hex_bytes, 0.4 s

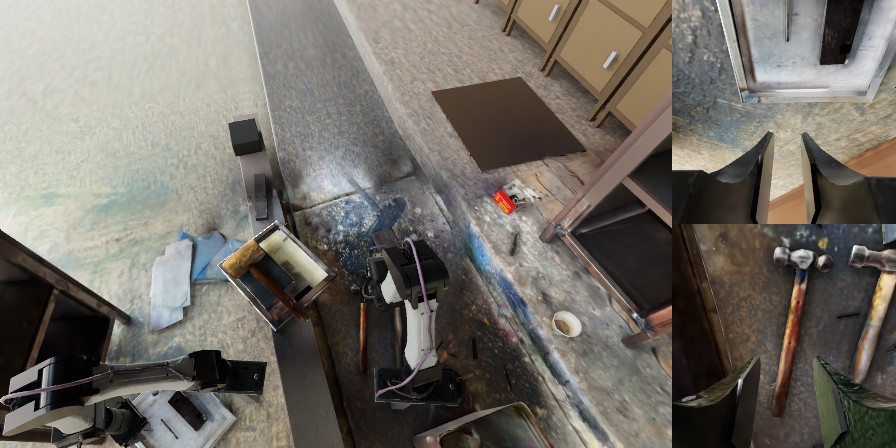R 116 1093 450, -16 83 54, 99 11 11, 43. L -542 1149 54, -3 100 4, 62 -1 79, 22. Camera 1362, 0 83 56, 100 0 0

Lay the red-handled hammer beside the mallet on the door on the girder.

69C7D694277B7FC8887F7800800800800800800C04
